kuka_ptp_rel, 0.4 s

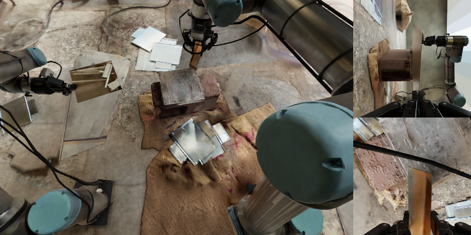R joints 104 -67 75 -98 -90 30, 604 -80 246, 0 -1 -100, 27 96 0, 34. L joints 114 -49 86 -34 -152 274, 468 463 174, -7 -100 3, -2 3 100, 5. Camera 80 2 776, 38 1 -93, 1 -100 -1

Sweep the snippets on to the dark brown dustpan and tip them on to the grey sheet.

R: PTP_REL {A1 -4.47, A2 5.57, A3 -2.09, A4 -3.34, A5 0.02, A6 6.63}
R: GRIP(0.0)
L: PTP_REL {A1 5.24, A2 7.31, A3 -10.19, A4 2.60, A5 -0.05, A6 -0.31}
L: GRIP(0.0)
